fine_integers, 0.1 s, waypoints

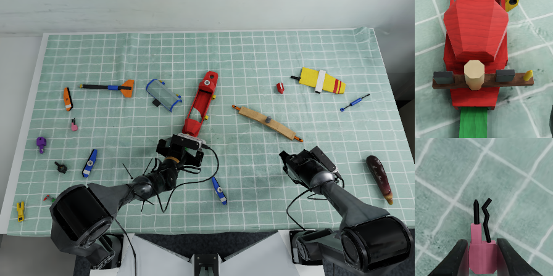R 220 -293 37, 15 -21 -96, -82 -58 0, 19. L 317 66 43, 68 -24 -69, -34 -94 -1, 97. Camera 6 0 928, 36 -1 -93, -2 -100 0
22045,-29345,3713,26621,-13829,3584,1898,31702,6636,4298,27395,-4819,11689,9656

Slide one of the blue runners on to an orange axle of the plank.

21615,-29397,2555,26628,-13562,3411,652,31702,6596,4334,27412,-4742,11582,9656
